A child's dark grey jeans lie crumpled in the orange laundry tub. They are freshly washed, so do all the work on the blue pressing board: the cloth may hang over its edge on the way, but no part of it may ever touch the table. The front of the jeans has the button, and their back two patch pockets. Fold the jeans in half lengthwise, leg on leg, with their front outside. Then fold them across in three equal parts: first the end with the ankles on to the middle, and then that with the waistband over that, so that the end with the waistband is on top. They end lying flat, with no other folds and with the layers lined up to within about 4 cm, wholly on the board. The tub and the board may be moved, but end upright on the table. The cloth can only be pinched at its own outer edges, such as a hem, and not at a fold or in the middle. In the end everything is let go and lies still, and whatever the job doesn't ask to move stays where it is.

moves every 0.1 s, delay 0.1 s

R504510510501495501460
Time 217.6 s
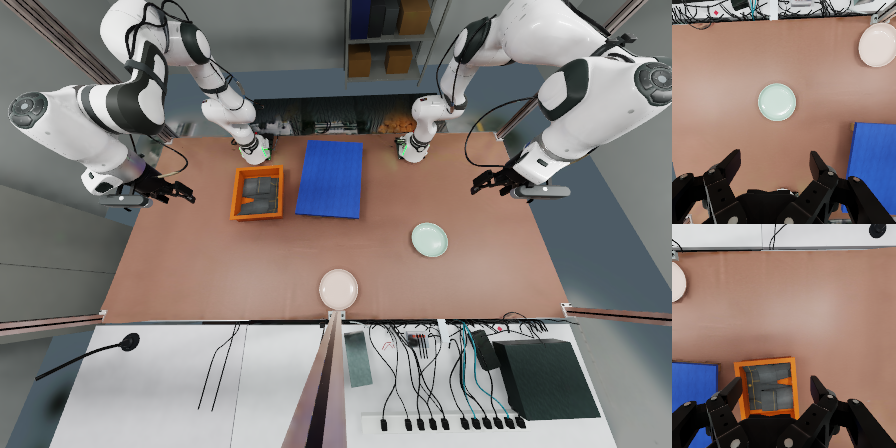C570 R360653322498600498400498499088e361598442 L618645325500600501400499506089e623601439

R508521520502490501460
R512529529502486502460
R510524528501488502460
R510523533500487502468
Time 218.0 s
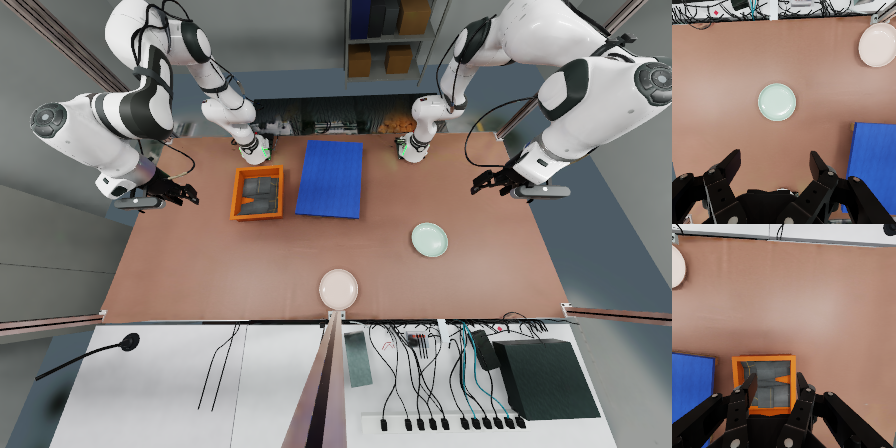C570 R362659325498600501400498491052e361598444 L618645325500600501400499506089e623601439

R509523537500486503475
R509527540500485503490
R507521534500488503500
R507523534500488503500
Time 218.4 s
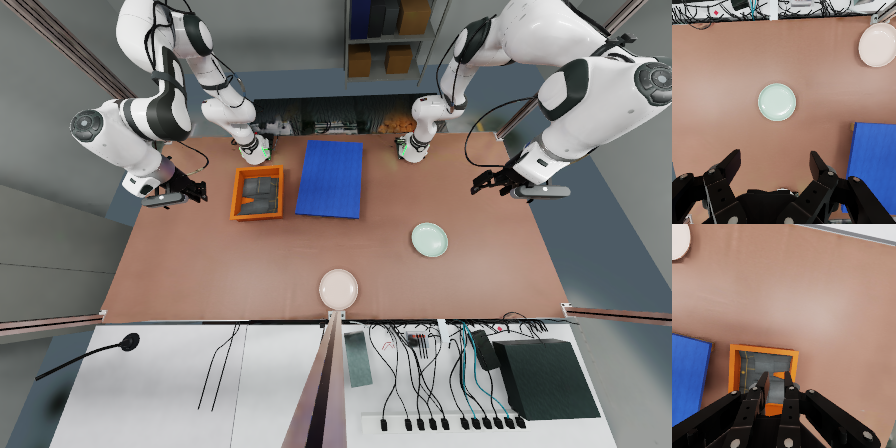C570 R367669335497600503403498477023e362596451 L618645325500600501400499506089e623601439

R506524534500487503500
R507528536500485504500
R505522530499488504500
R505522531499488504500
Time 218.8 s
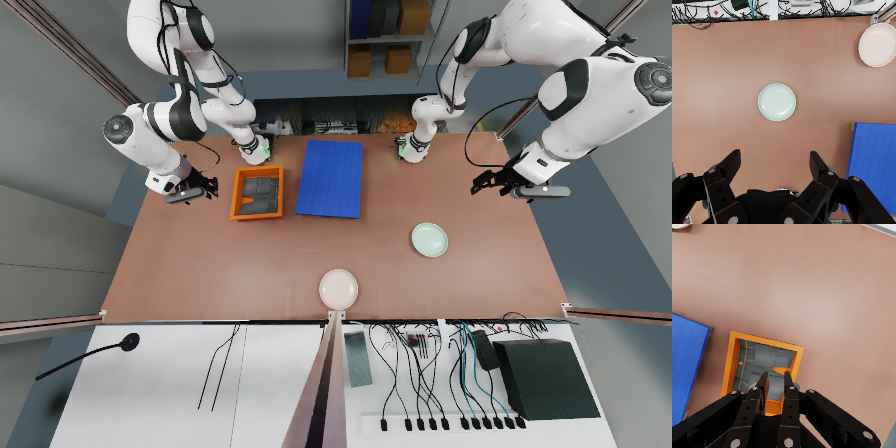C570 R370677343496600505406498465023e362595458 L618645325500600501400499506089e623601439

R506523533499487503500
R506527536500486503500
R504521530499488503500
R505522531499488503500
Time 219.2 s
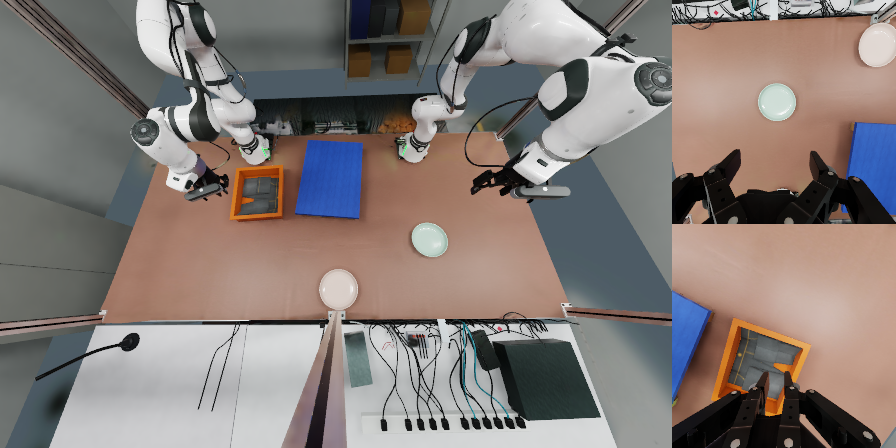C570 R373686351495600507411498455023e362595463 L618645325500600501400499506089e623601439

R505523532499487503500
R507526535500486504500
R504520529499489503500
R504521529499488503500
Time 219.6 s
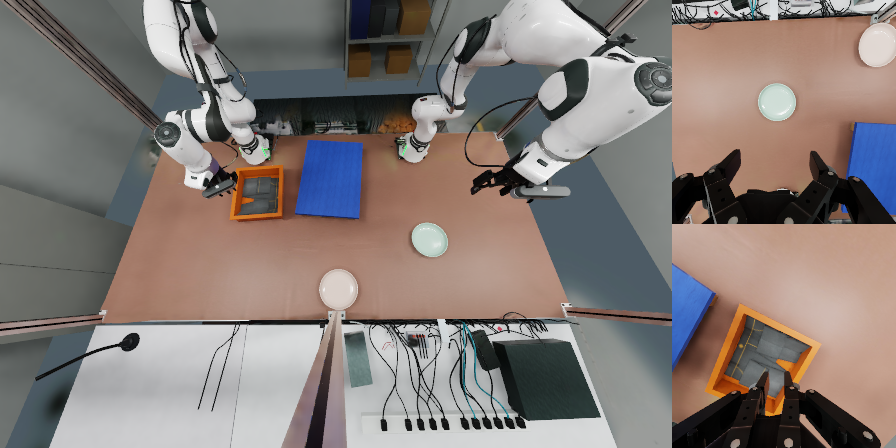C570 R377694360493599508417499445023e362595468 L618645325500600501400499506089e623601439

R504522530499487503500
R506526533500486503500
R504520528499488503500
R504521529499488503500
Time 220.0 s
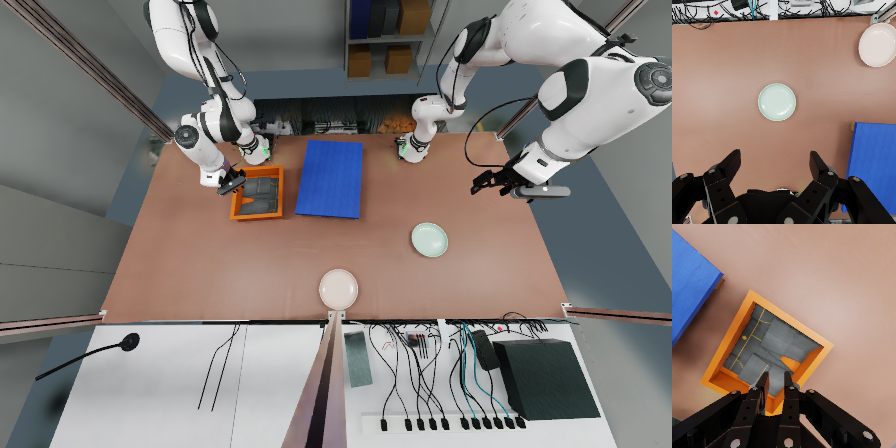C570 R380703368491599510423500436023e362595472 L618645325500600501400499506089e623601439

R505522530500487502500
R506526533500486502500
R504520526499488502500
R505521527499488502500
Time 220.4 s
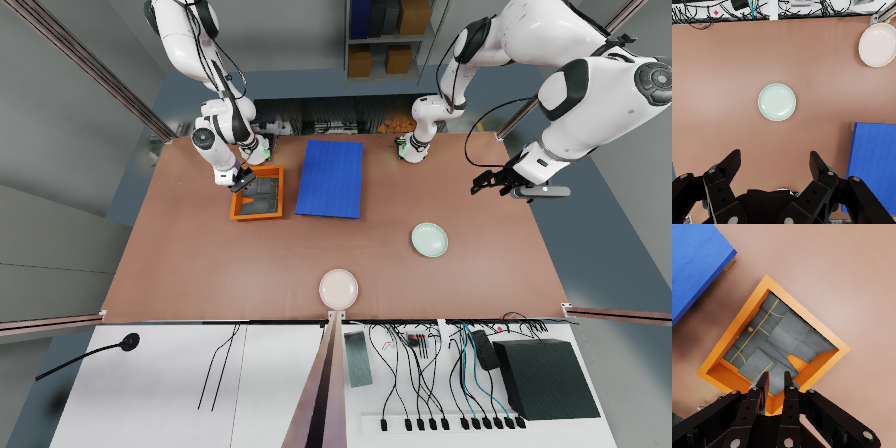C570 R383711376489599511431501428023e362596474 L618645325499600501400499506089e623601439

R506522529500487501500
R507525533500485501500
R505519527500488501500
R506520528500488501500
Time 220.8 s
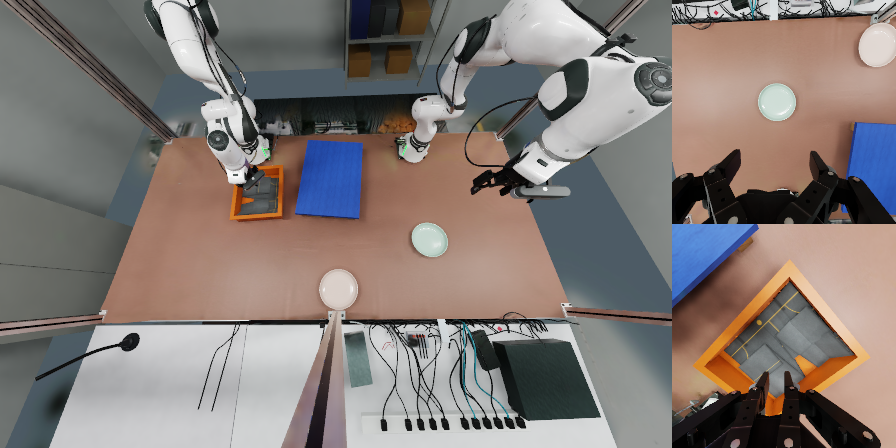C570 R385720384487598513440503420023e361596475 L618645325499600501400499506089e623601439

R507521529500487500500
R509525532501485500500
R508519527500488500500
R509521528501487499500
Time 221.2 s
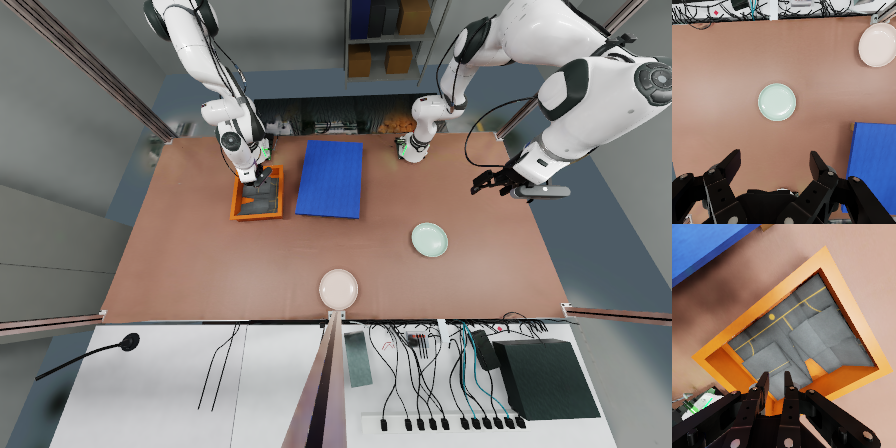C570 R388727392484598514451504413023e361596476 L618645325499600501400499506089e623601439

R510522529501486499500
R511526532502485498500
R510521526502488498500
R511522528503487498500
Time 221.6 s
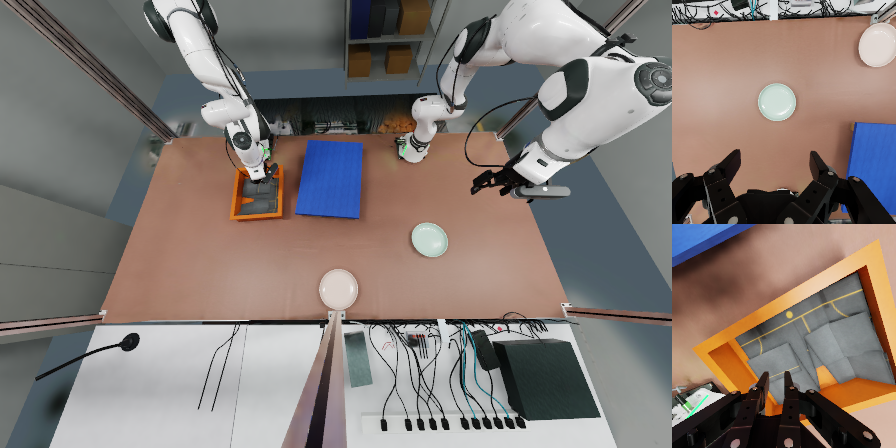C570 R390734399482597514462506408023e361596476 L618645325499600501400499506089e623601439

R512525529504485498500
R513527530505485498500
R514529532506483498500
R513527531506484498500
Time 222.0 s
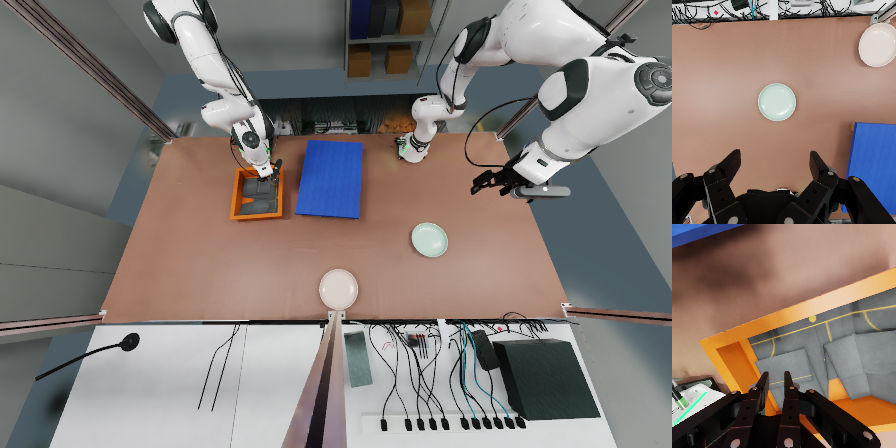C570 R392740407481597514476509403023e361596475 L618645325499600501400499506089e623601439

R512524528506485498500
R510519522505488498500
R508515518505490498500
R507512515504491498500
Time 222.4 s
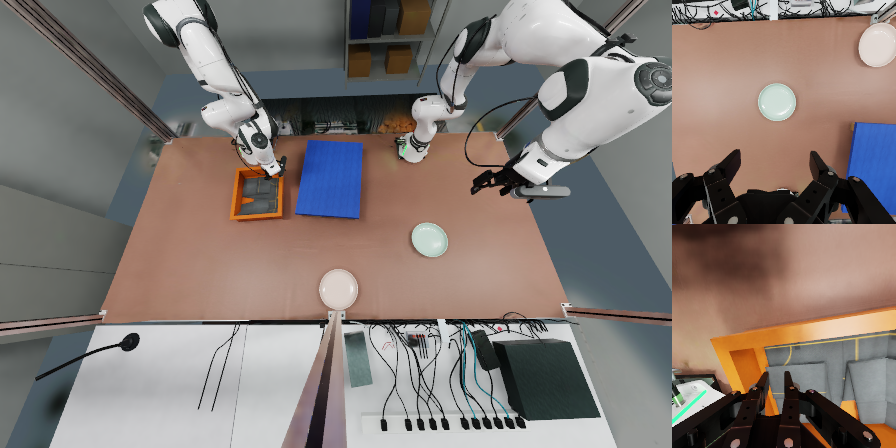C570 R395747415478596517492515402023e363595470 L618645325499600501400499506089e623601439

R506511514504492498500
R506510513503493498500
R506509512503493498500
R505508512503494498500
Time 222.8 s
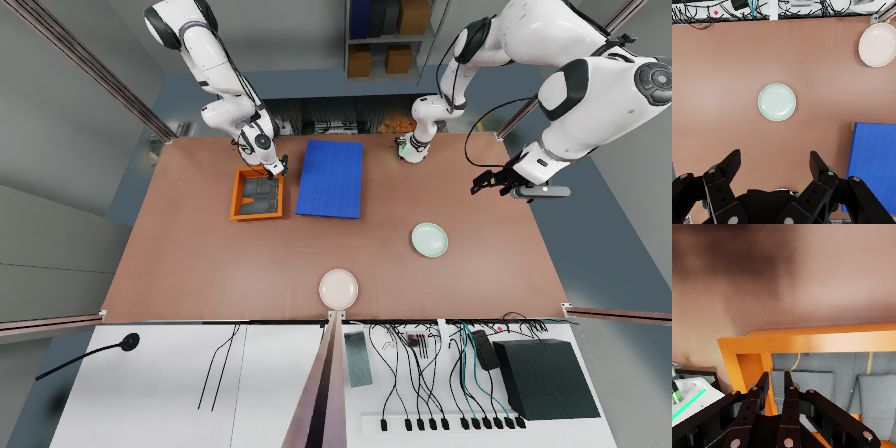C570 R396750418478596518499518402023e364595467 L618645325499600501400499506089e623601439

R505508512502494498500
R505508512502494498500
R504506509502496498500
R504504507501498498500
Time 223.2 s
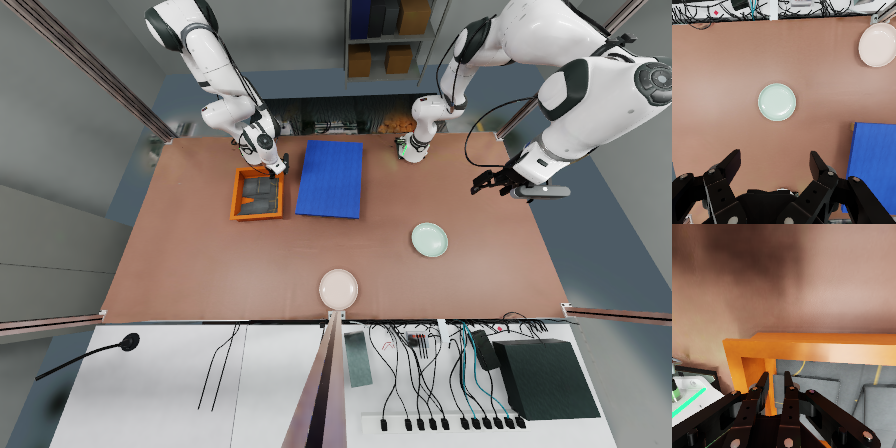C570 R397751421477596518505520402023e365595466 L618645325499600501400499506089e623601439

R503503505
R503502504
R502502504
R502502504
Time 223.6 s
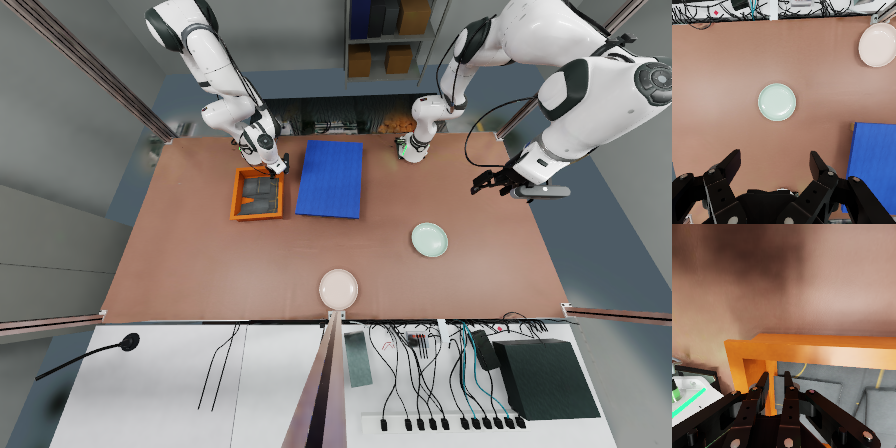C570 R397752421478596519505520402023e365595466 L618645325499600501400499506089e623601439

R502502504
R501501503
hold
hold
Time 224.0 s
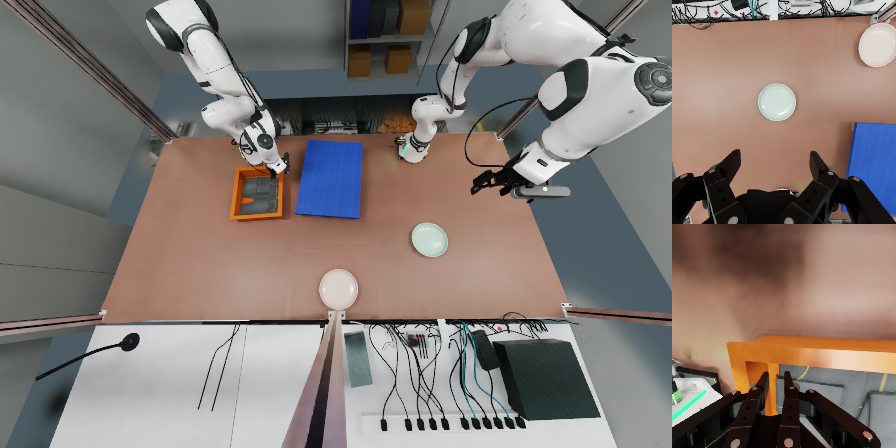C570 R397752422478596519506521402023e365595466 L618645325499600501400499506089e623601439

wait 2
R497509498502500500500
R495517498504500501500
R493520498505500501500
R492522498504500501500
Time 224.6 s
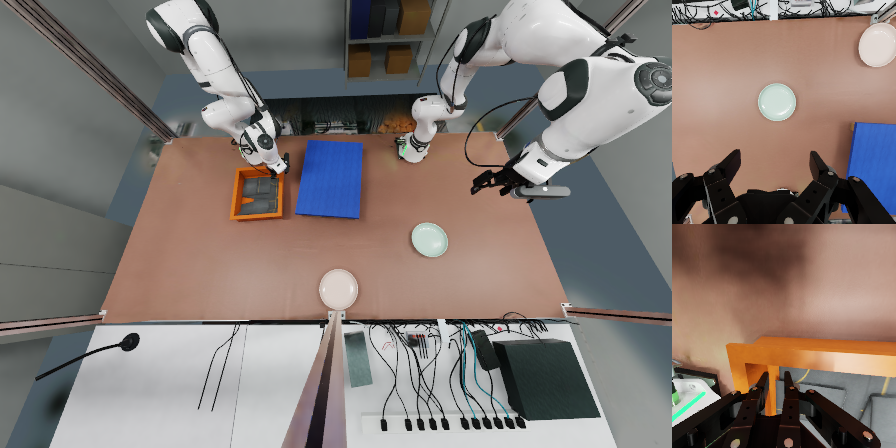C570 R397755423479596520506522403023e367595463 L618645325499600501400499506089e623601439

R492521496503500501500
R493519495
R493513494
R493511493
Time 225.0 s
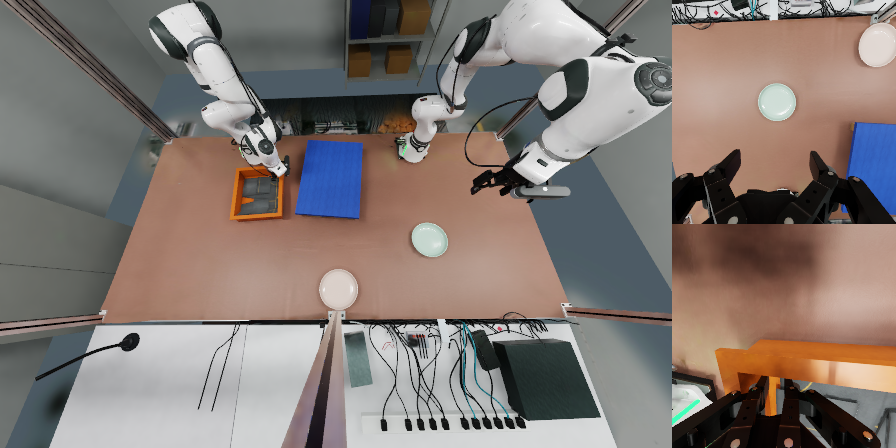C570 R396760424480595522506524403023e370596457 L618645325499600501400499506089e623601439

R493509493
R493509493
R492511494
R492513495
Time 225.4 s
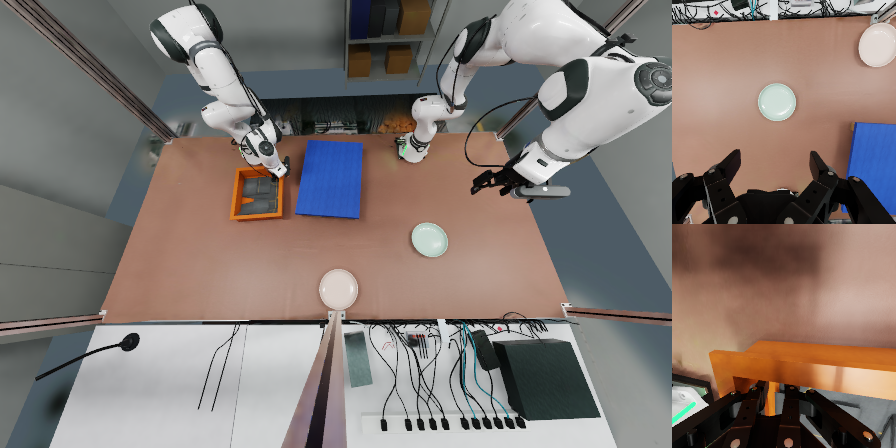C570 R396761424480595522506524403023e372597454 L618645325499600501400499506089e623601439

R491513496
R491513497
R500500500500500500500
hold
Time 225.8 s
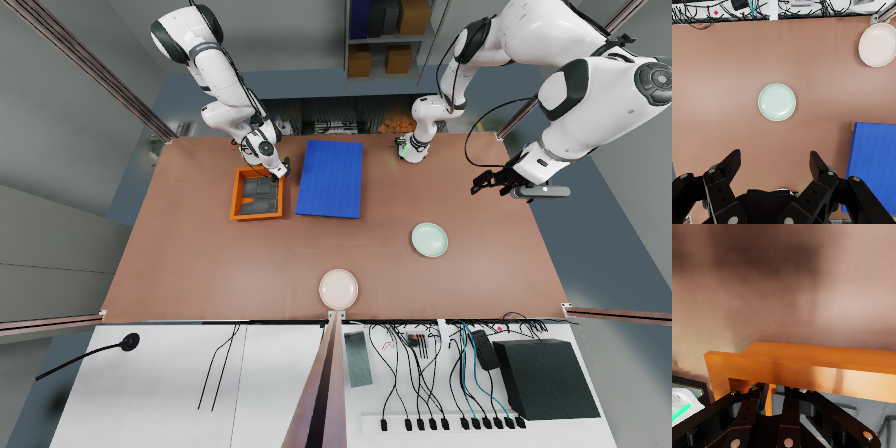C570 R397762423480596521507523403023e372597453 L618645325499600501400499506089e623601439

hold
hold
R497498499502500501495
R495496498504501501495
R494495497505501501495
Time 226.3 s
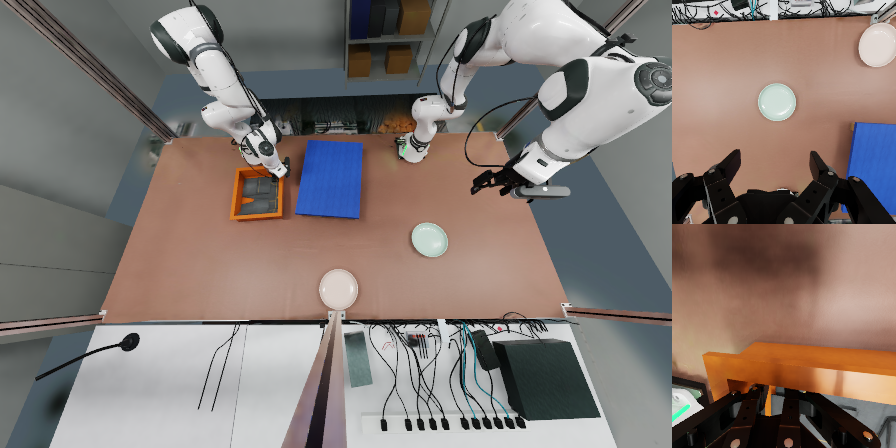C570 R397762423480596522507523403021e372597453 L618645325499600501400499506089e623601439

R493495494506502502500
R494496493504502501500
R495498494503501501500
R496501496
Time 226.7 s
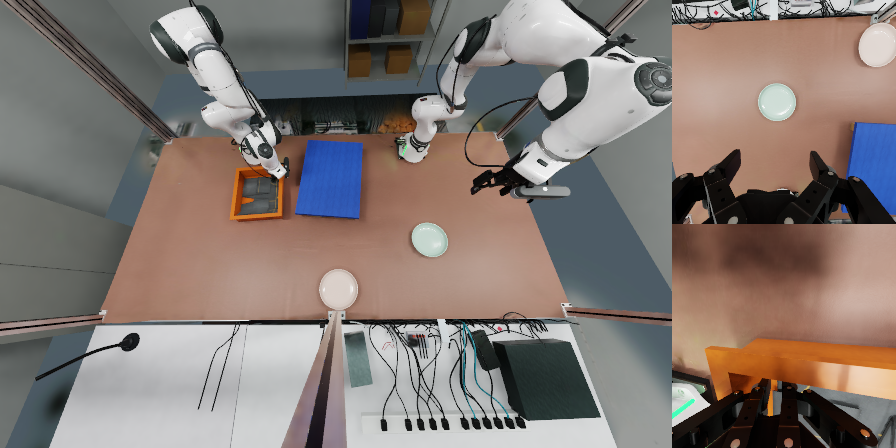C570 R395761423480595525507526404018e372597453 L618645325499600501400499506089e623601439

R496502498
R496503498
R496504498
R496505498
R496506498
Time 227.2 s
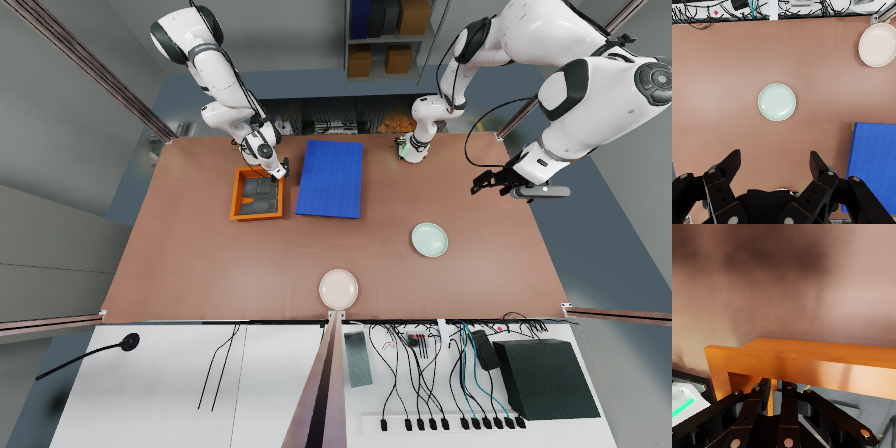C570 R395762423480595525507527404018e372597452 L618645325499600501400499506089e623601439

R496506498
R496507497
R497506496
R497505496
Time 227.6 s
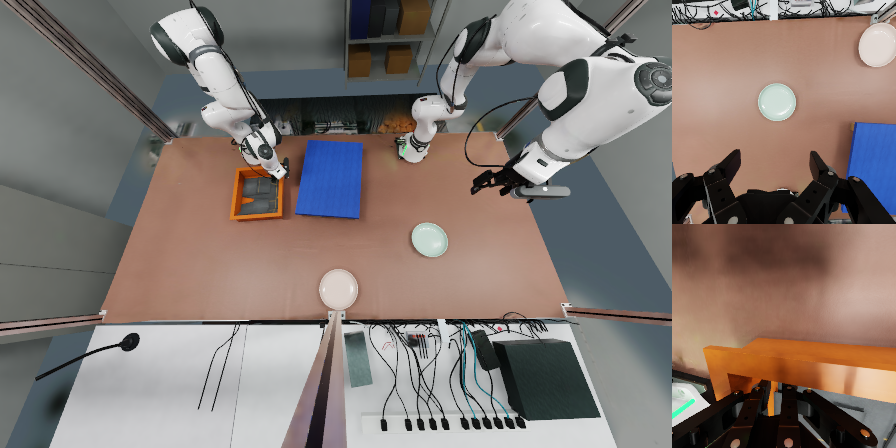C570 R395762424480594526507528404018e372597451 L618645325499600501400499506089e623601439

R496504496
R496504496
R496504496
R497504496
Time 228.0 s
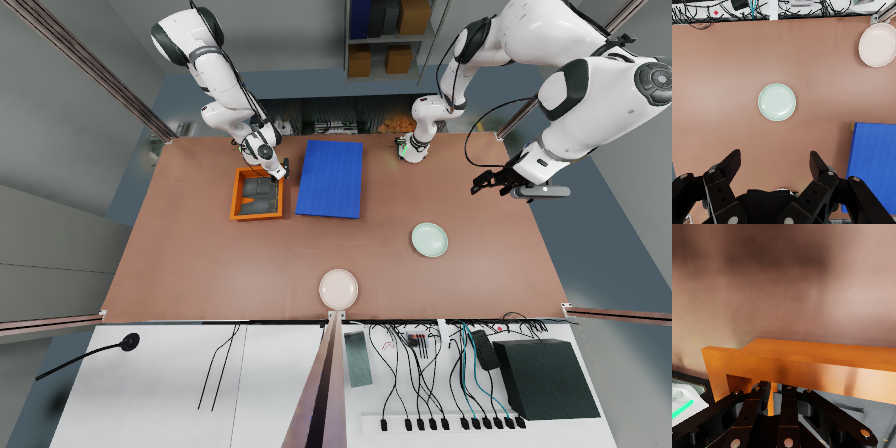C570 R395763424480594526506528404018e373597450 L618645325499600501400499506089e623601439

R498503496
R498502496
R500500497
R500500500
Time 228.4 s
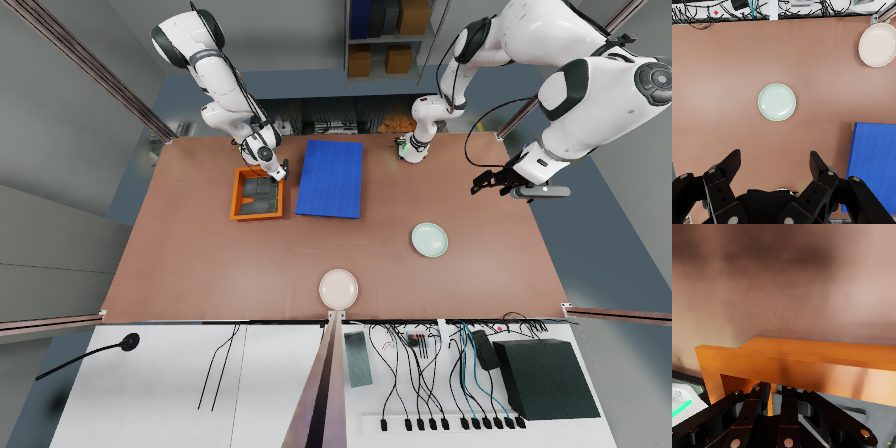C570 R394764424480594527506529404018e373598449 L618645325499600501400499506089e623601439

hold
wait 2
R500500500500500500482
R500500499500500500482
R500501499500500500482
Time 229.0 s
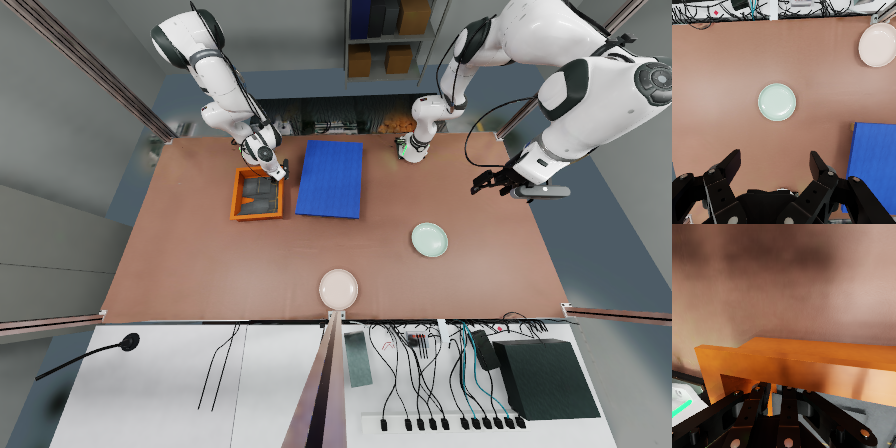C570 R394764424480594527506529404011e373598449 L618645325499600501400499506089e623601439

R500501499500500500489
R500501499500500500489
R500500499500500500489
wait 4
R499485498
R499470497499500498490
R499470497
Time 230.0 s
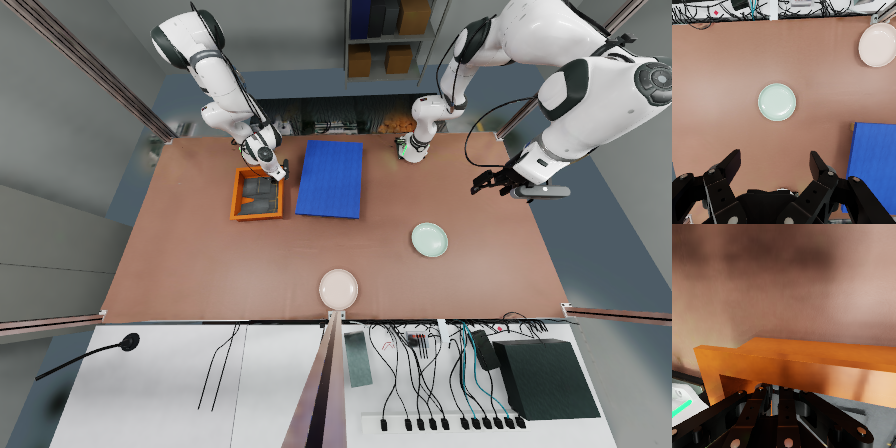C570 R394763423479594528506530405011e372597450 L618645325499600501400499506089e623601439

R497458494498501496490
R495450493497502494490
R494449494497503493490
R493446493497503492490
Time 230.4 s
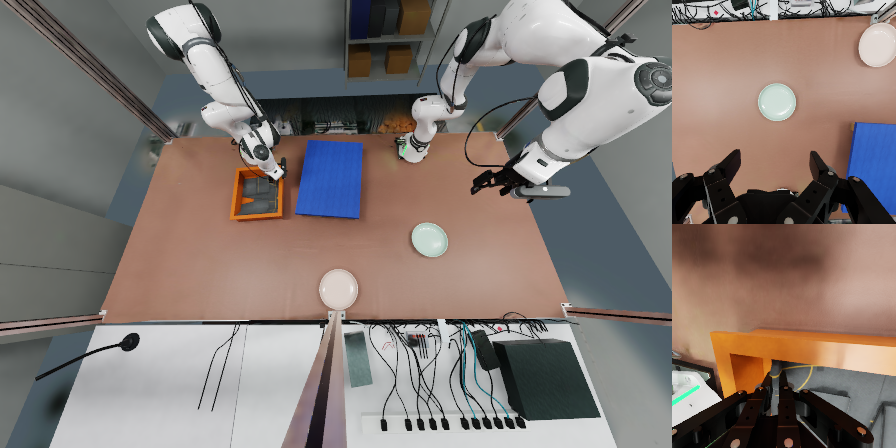C570 R393754419481594527507529405011e367596460 L618645325499600501400499506089e623601439

R492446493497503491490
R490446494497503490490
R492459499498503491490
R494459499498503491490
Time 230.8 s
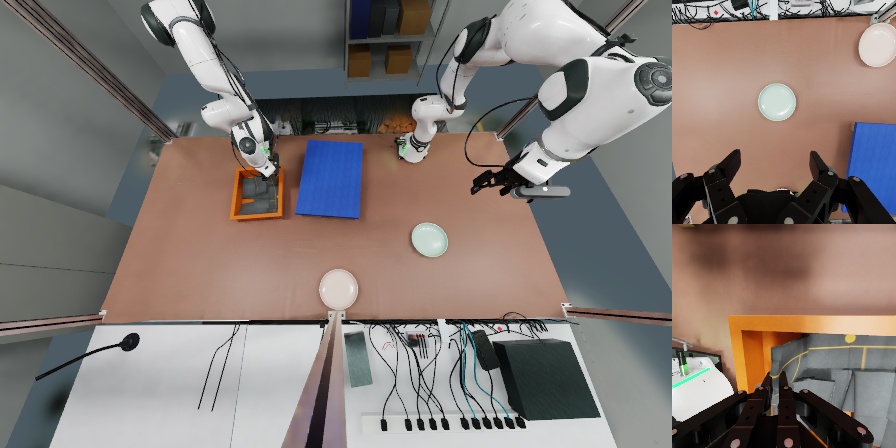C570 R390742414487596525507526404011e359596473 L618645325499600501400499506089e623601439

R495458498498502491490
R495454495498502490490
R497460497498501491490
R497457495498501491490
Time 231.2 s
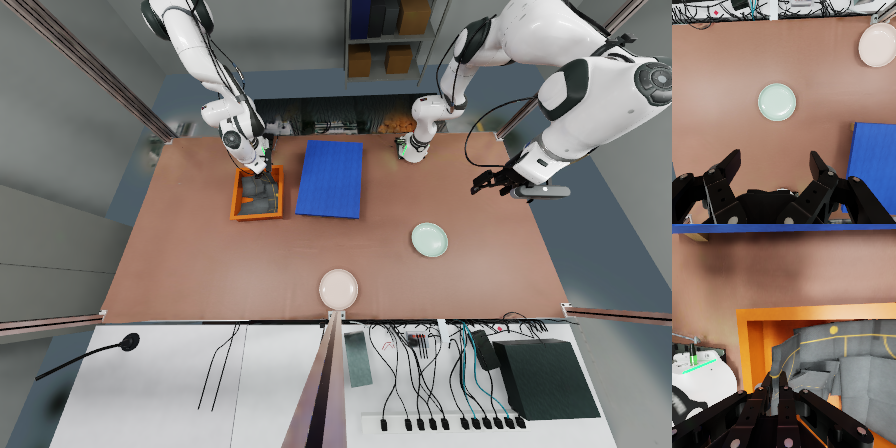C570 R386731409495597524507524403011e353598485 L618645325499600501400499506089e623601439

R497454494498501491490
R496450491498501490490
R497458494498500492490
R497456495498500492490
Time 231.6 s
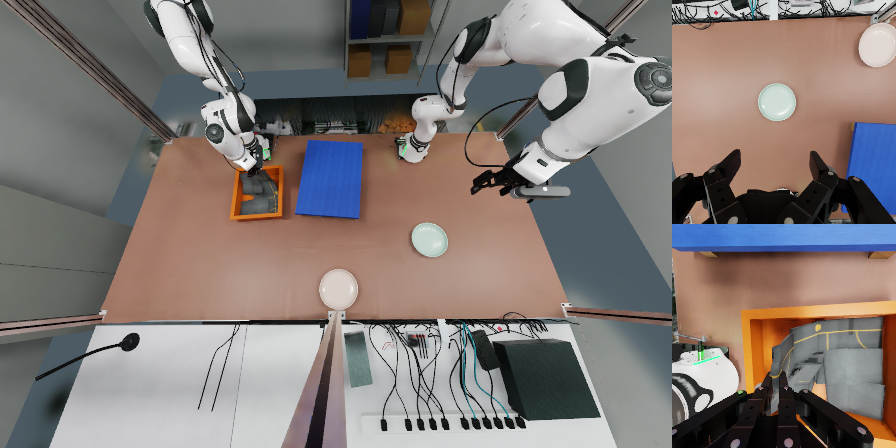C570 R384720405503597522506522403011e350601492 L618645325499600501400499506089e623601439

R497454496498500492490
R496449494497500492490
R498457497497499493490
R499454499497499492490 L490497505500504503489
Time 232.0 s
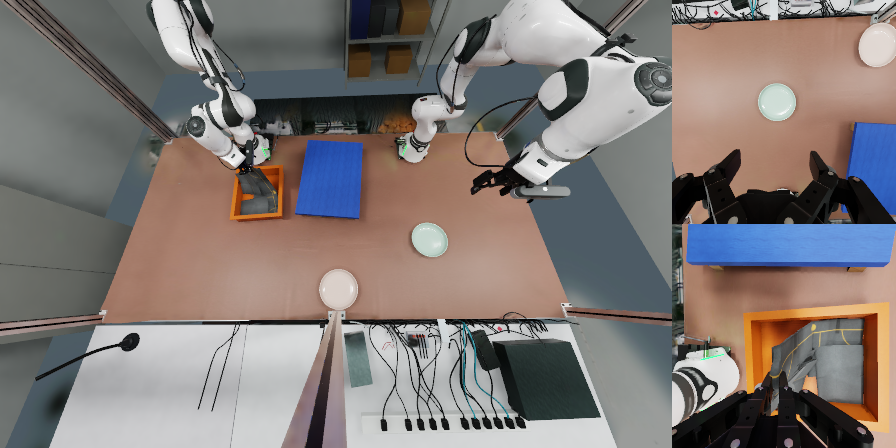C570 R382711401509597521506520402011e348602495 L618645325499600501400499506089e623601439

R501452502498499492490 L479495510499508506489
R501446502498499491490 L469492515499512509489
R503455504498499492490 L473492516499511508500
R504453504498499491490 L471491520498511508500
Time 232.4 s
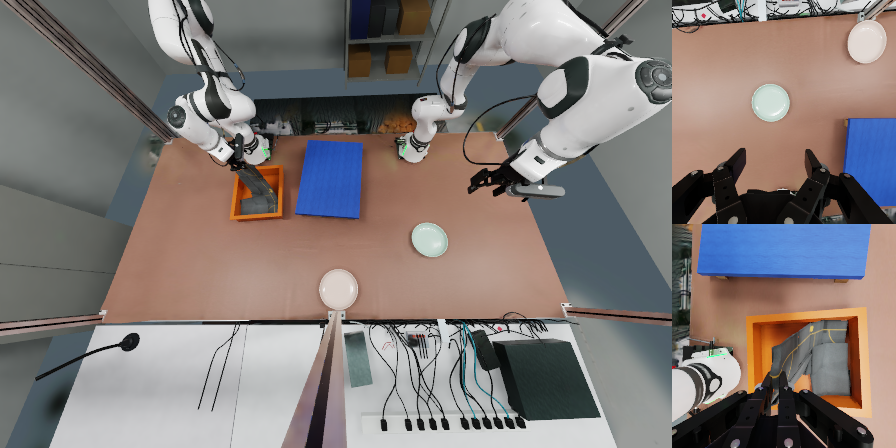C570 R379698397515597518505518402011e347604499 L612644326494600501401494513077e623601440

R506451505498499490490 L469491522498512509500
R506445505498499489490 L464491525498514511500
R509453507498498490490 L472493521498511509500
R510451507498498489490 L471492521497511509500
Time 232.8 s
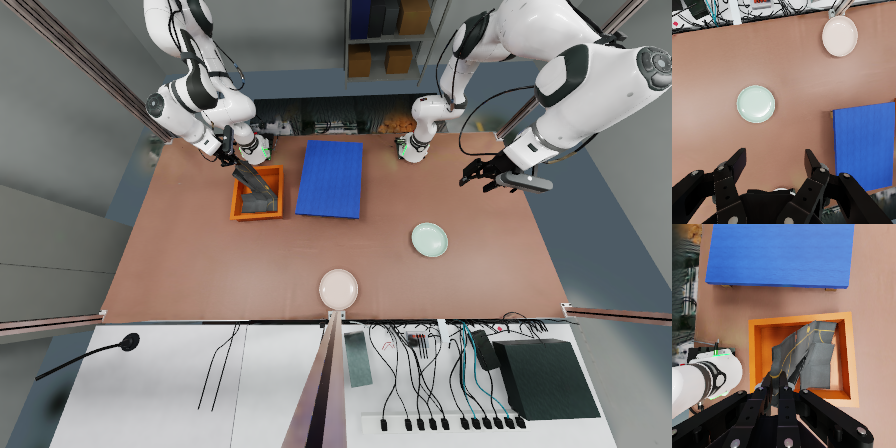C570 R377687394520597516505515401011e345605500 L604642330486599501404486525077e622599444

R512449507498499488490 L468492521497512509500
R513443506498499486490 L463491523496514511500
R515451508499498487490 L470493519497511508500
R515449508499498487490 L469492520496511509500
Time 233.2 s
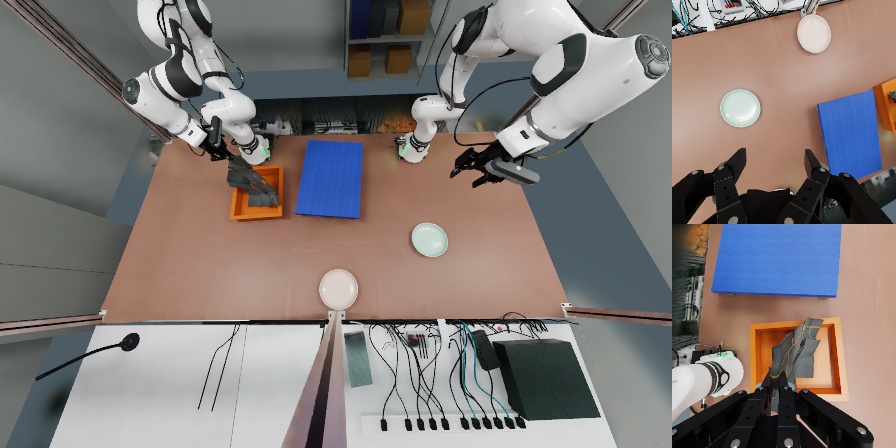C570 R375678393525596514504513401011e344606501 L596640334479598501408480534077e622599447

R516447508498498487490 L467491522495511510500
R517442507498498486490 L462490524494513511500
R517451508499497488490 L471492521495510508500
R520450509499497487490 L469491522495510508500
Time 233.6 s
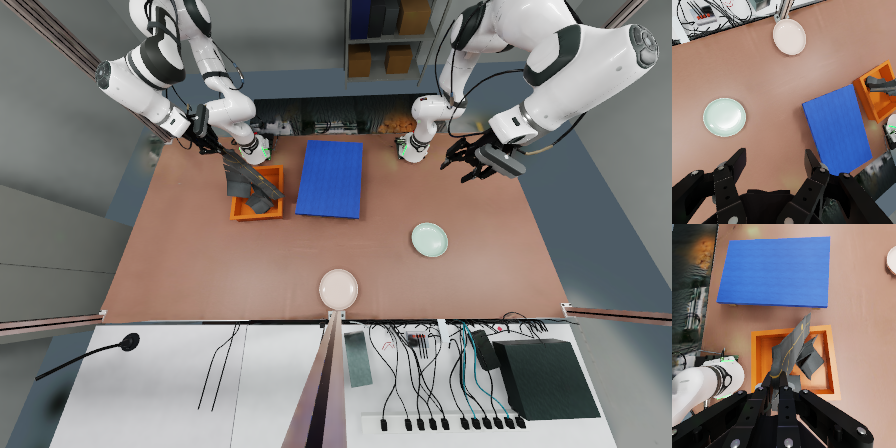C570 R374664390533594511503511401011e343606501 L586637339470595501416473546077e621598452

R523448508499497487490 L466490522495511510500
R525442508499497486490 L461490524494513511500
R524451508499496488490 L470493519495510509500
R525450508500497487490 L470492520494510509500
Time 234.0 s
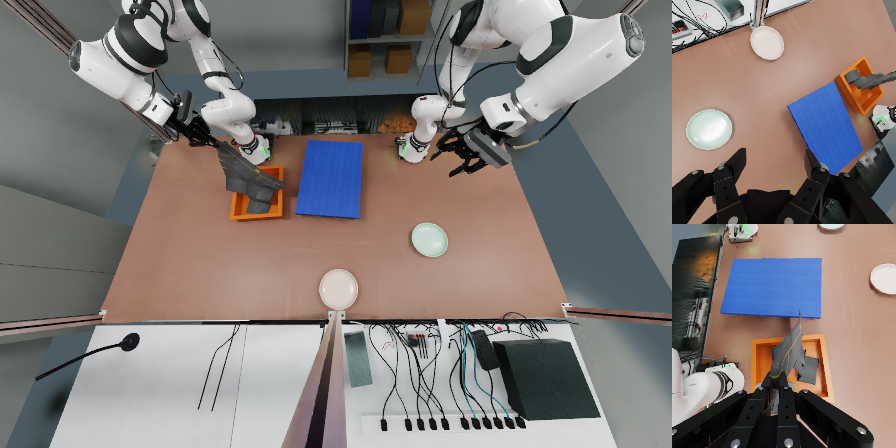C570 R375653389540591508503508400011e342606501 L576634344462593501424468556077e621597457

R528448508500497487490 L467491522493510510500
R530443508501497486490 L463489524493512511500
R528451508501497488490 L470492521494509509500
R529449508501497488490 L470492522493509509500
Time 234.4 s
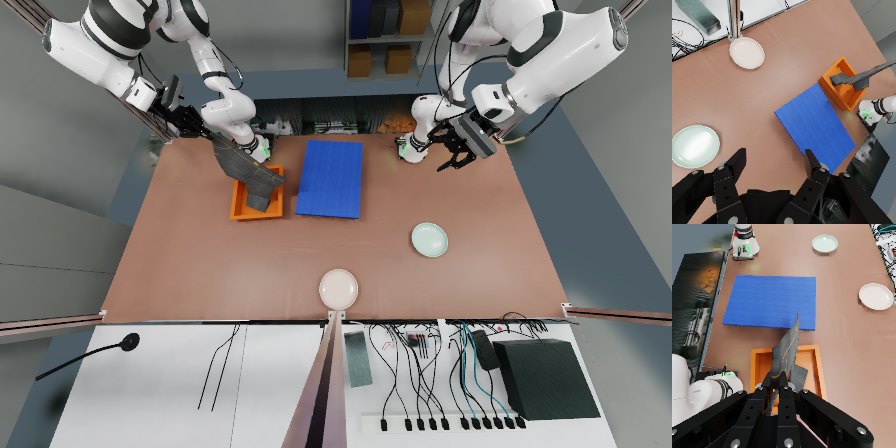C570 R377643389546589506503505400011e342606500 L568631348455589500432465564077e621597461

R530447508501497488490 L467491522492510510500
R532441508501497487490 L463490524492511511500
R528450510501497488490 L471492521493509508500
R531449509501497488490 L470492521493509509500
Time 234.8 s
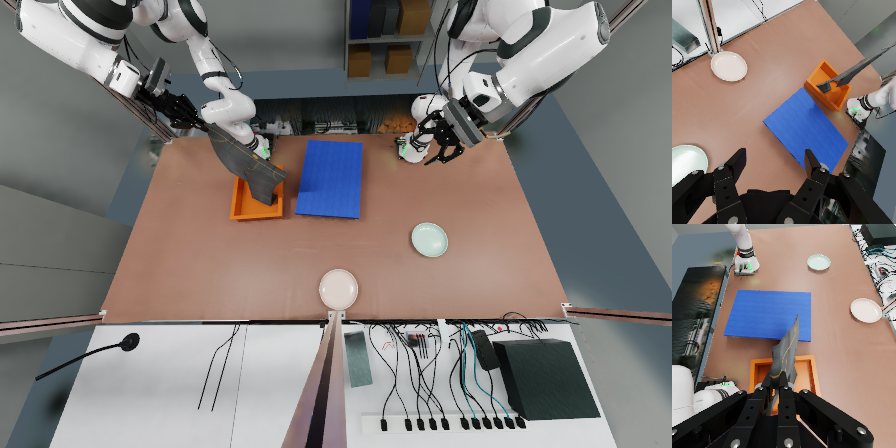C570 R380630387553585504502503400011e341605497 L558629353447585500442464574077e621597466

R534448508502497488490 L468491521492510510500
R538443508501497487490 L463490523491511512500
R533453510502496490490 L472493519493508509500
R536454509502496490490 L472494520492507509500
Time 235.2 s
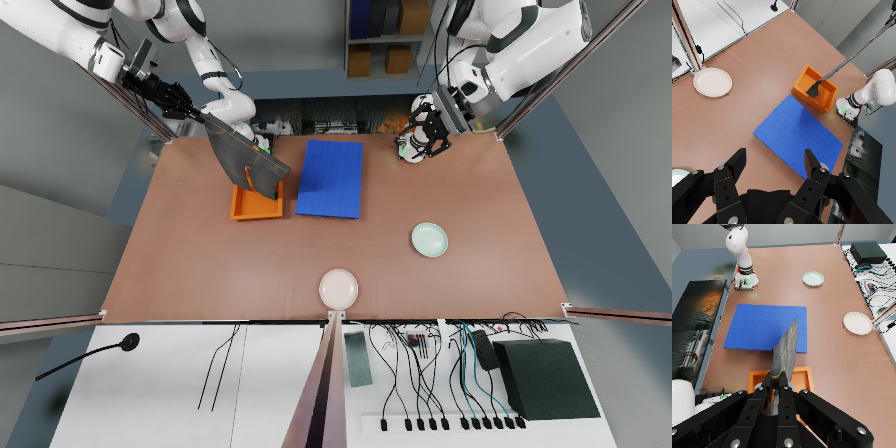C570 R385620385559581501500502400011e341603494 L548626357440580500453465581077e621597469

R540454508502496490490 L471493520491508510500
R546450506501496489490 L466492522490509511500
R540457508501496491490 L474494519492507509500
R543457507501496491490 L474494520491507509500
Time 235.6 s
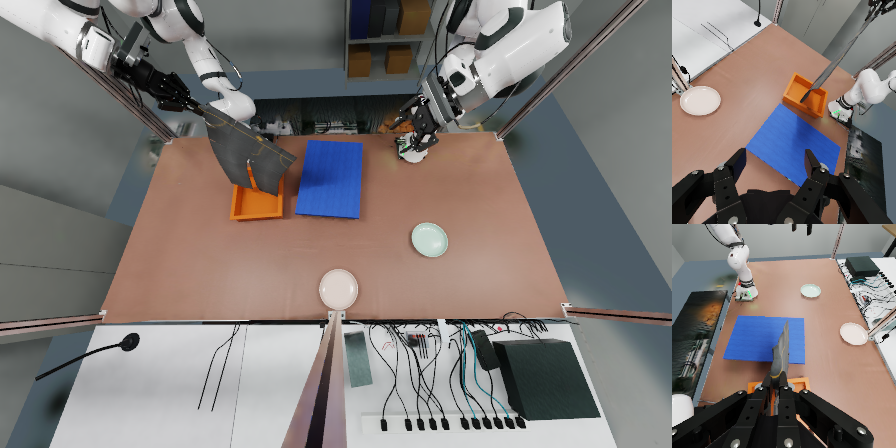C570 R392611383563578501500501400011e341602491 L539624361434575499463468587077e622597473

R547455506500496490490 L472493520490508510500
R552452504500496490490 L467492521489509511500
R543460507500497491490 L476495518492507509500
R547464505500497492490 L474495518491507509500
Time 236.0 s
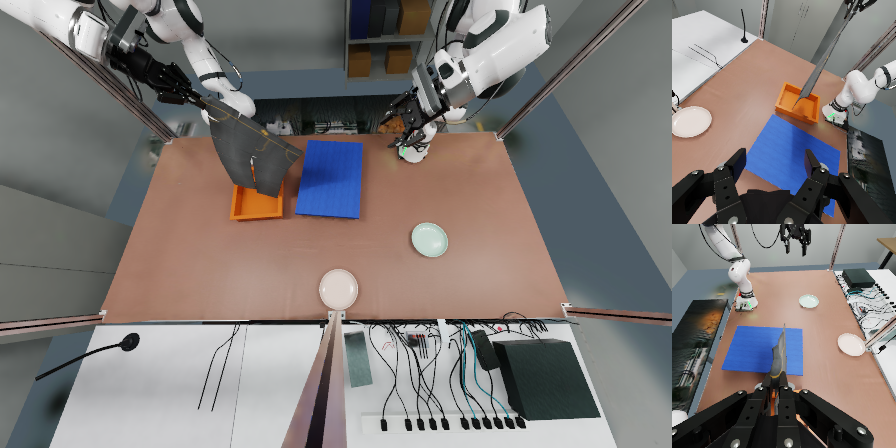C570 R400603380566575501500501400011e343600486 L530622365428569499473473592077e622597476

R552467504500497492490 L472495518489508511500
R554468504500497491490 L471494518489508511500
R558470504501496491490 L469496520488508512500
R558471504501496491490 L470497520487508512500
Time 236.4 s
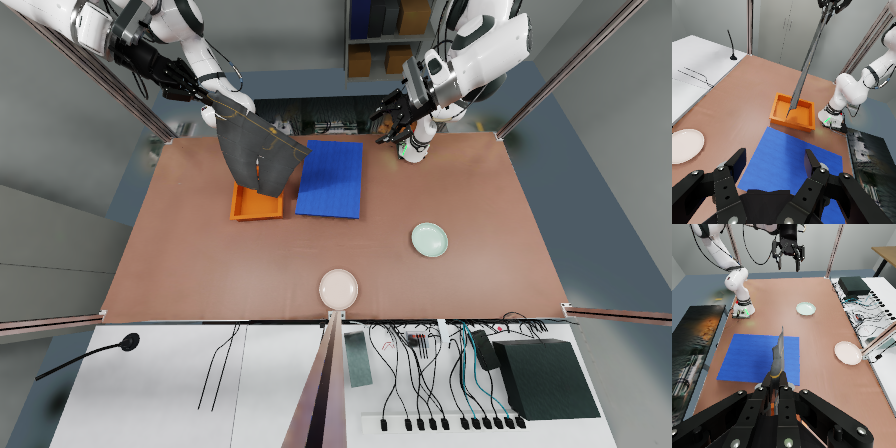C570 R410600376569573499499500400011e345599482 L521621369422562499483480597077e623598478

R555472505501496492490 L473498518487507512500
R545474509501496493490 L482498515491505509500
R540474511501497493490 L486498513492504507500
R537474513501497492490 L488497511493503507500
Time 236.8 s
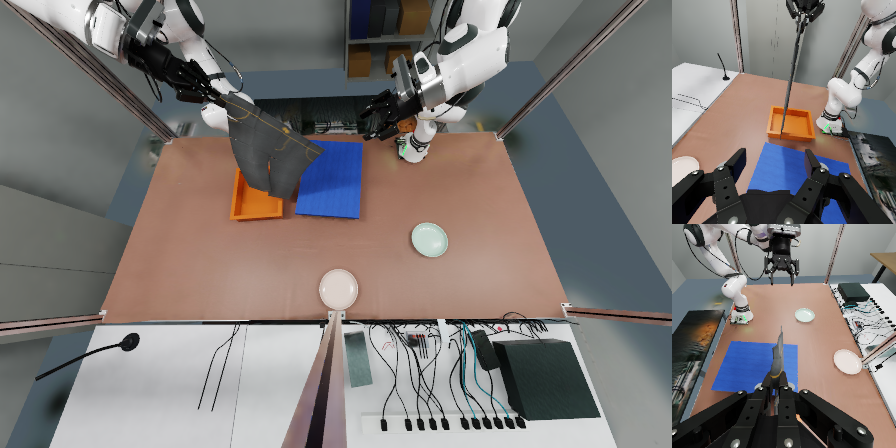C570 R420598372570571499500499400011e347597478 L514622372417555499491489599077e624598479

R536474514501497492490 L488496510493503507500
R534475515501496493490 L489497510493502506500
R532476516501496493490 L491498510494502505500
R531476516501496493490 L493497509495502505500
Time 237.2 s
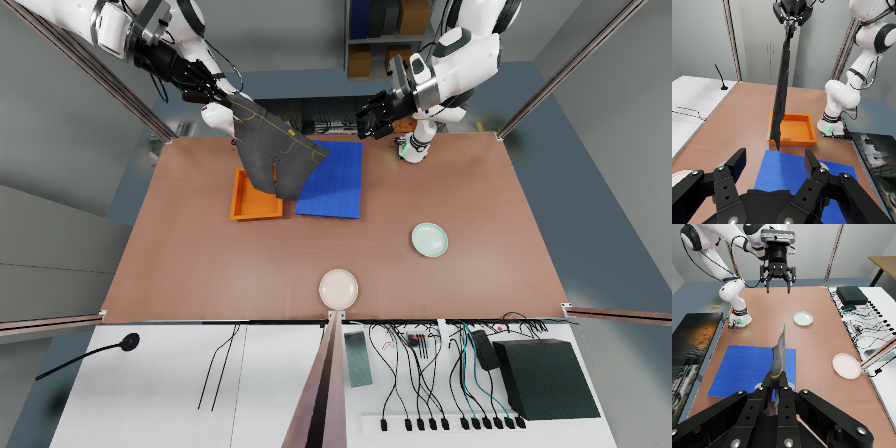C570 R424597371571570499499499400011e348597477 L511621373415552499495494600077e624598480

R530476517501497493490 L494497509496502505500
R529476517502497493490 L494497508496501505500
R529476518502497493490 L494497508496501505500
R527477518502496493490 L495497508496501505500
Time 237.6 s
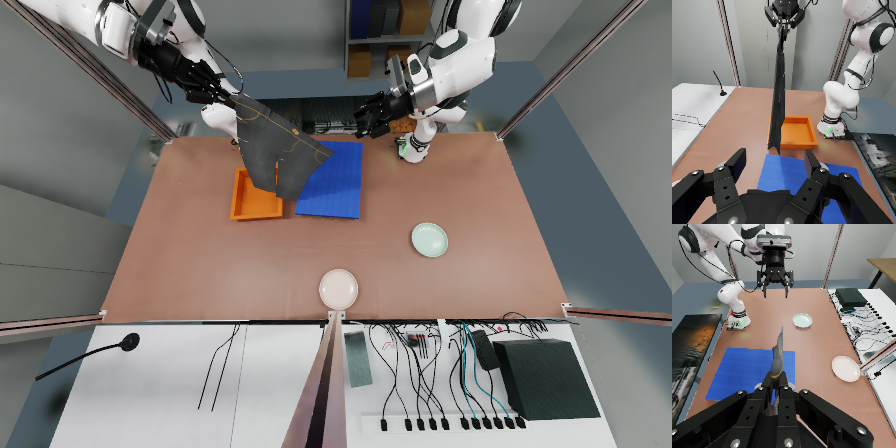C570 R428597369572570498499499400011e349597475 L508622374413549499497497600077e624598480

R524477519501496494490 L497497508497500504500
R522478520501496494490 L499497507498500503500
R521478521501496494490 L500496506498500502500
R520478521501496494490 L500496506498500502500
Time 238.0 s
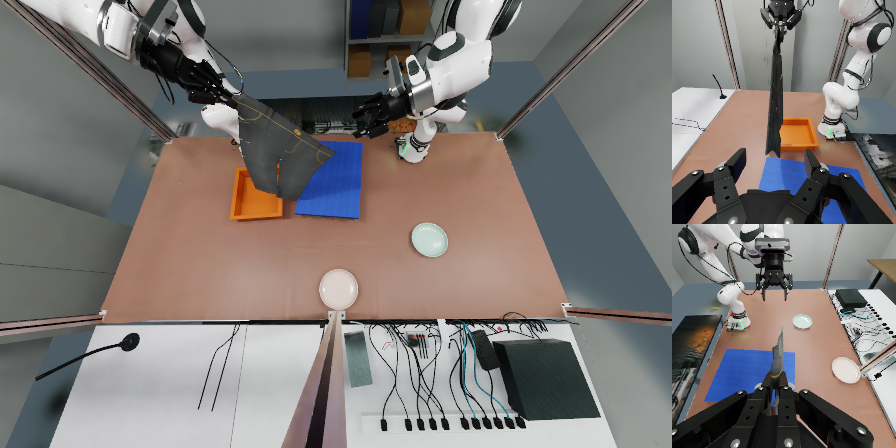C570 R429596369572570498499499400011e350596475 L508622374413548499498499600077e625598480

R520478521502496494490 L500496506
R516482519501497495490 L500497506
R509488514501498497490 L500498504
R503495509 L500500502
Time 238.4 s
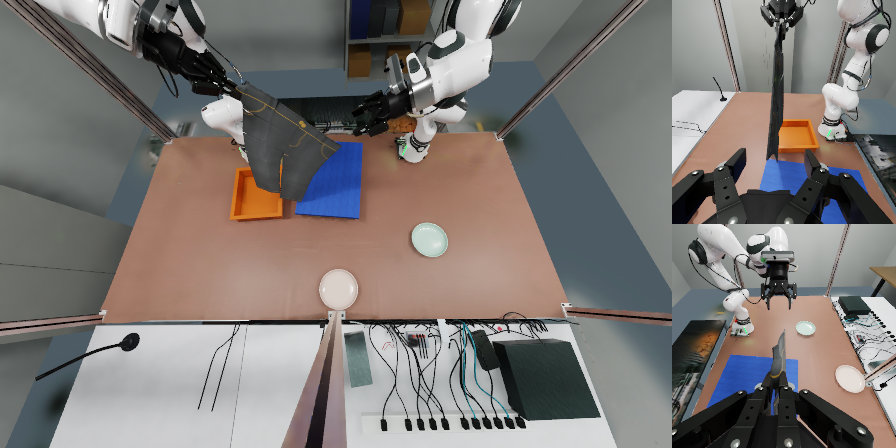C570 R433592372575566501502499400011e350596474 L508621375412547498498500600077e625598481

R499499506 L500500500
R497501505
R497501504
R497502503
